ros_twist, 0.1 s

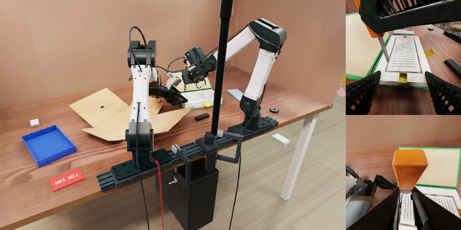R 370 -149 129, 83 -7 -55, -11 -99 -3, 19. L 353 -115 49, -15 -91 -38, -99 16 0, 88. Camera -592 453 565, 76 -42 -49, -48 -88 0

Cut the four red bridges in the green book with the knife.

right_twist: {linear: {x: -0.018, y: -0.084, z: -0.002}, angular: {x: 0.29, y: 0.19, z: -0.53}}
right_gripper: {position: 0.000}
left_twist: {linear: {x: 0.000, y: 0.000, z: 0.000}, angular: {x: 0.00, y: 0.00, z: 0.00}}
left_gripper: {position: 0.088}
